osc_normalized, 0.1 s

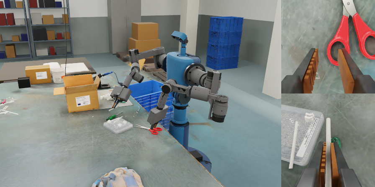R 539 24 96, 61 44 -65, 58 -81 0, 4. L 366 331 52, 14 -28 -95, -88 -48 1, 21. Camera 942 1678 811, -32 -88 -34, -94 34 0

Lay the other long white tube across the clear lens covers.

[-0.010, 0.039, -0.003, -0.004, 0.004, 0.020, 1.00, 0.000, 0.000, 0.000, 0.000, 0.000, 0.000, 0.41]
